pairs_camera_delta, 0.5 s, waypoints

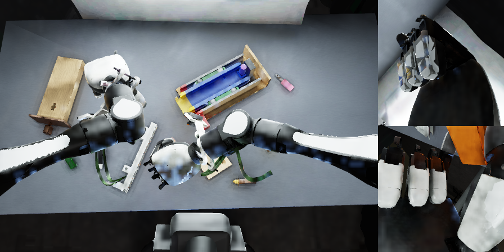R -34 86 815, 3 38 92, 90 -42 14, 38, tips 38 104 70, 40 41 77, 25 72 4, 39 72 -9, 55 69 -26. L -158 -83 800, 46 -1 89, -50 -83 25, 74, tips 24 -120 73, 30 -22 76, 17 -69 6, 32 -69 -7, 46 -70 -20. Camera 867, -2 -29 -96

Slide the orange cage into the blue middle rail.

R: position x=+27 y=+44 z=-107 rotation rx=-29.4 ry=+2.3 rz=+7.9 grip=-38 | L: position x=-3 y=-1 z=+0 rotation rx=+0.0 ry=-0.1 rz=-0.4 grip=+4 index index_x=+0 index_y=-1 index_z=+0
